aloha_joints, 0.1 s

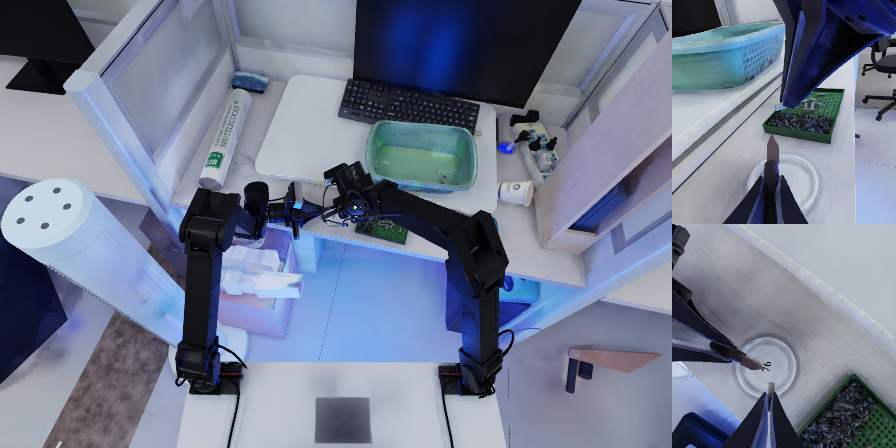R joints 37 115 87 -26 4 4, 424 -4 30, 48 28 -83, 51 -86 0, 4. L joints -9 134 66 52 70 22, 436 56 -12, 15 -98 -10, -99 -15 -6, 11. Camera -134 29 873, 51 -2 -86, 0 -100 2
[-0.154, 2.343, 1.155, 0.914, 1.217, 0.383, 0.12, 0.637, 2.001, 1.517, -0.452, 0.078, 0.071, 0.04]

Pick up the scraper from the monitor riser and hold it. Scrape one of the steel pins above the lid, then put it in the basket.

[-0.152, 2.336, 1.153, 0.920, 1.233, 0.385, 0.00, 0.645, 1.991, 1.517, -0.448, 0.076, 0.072, 0.00]
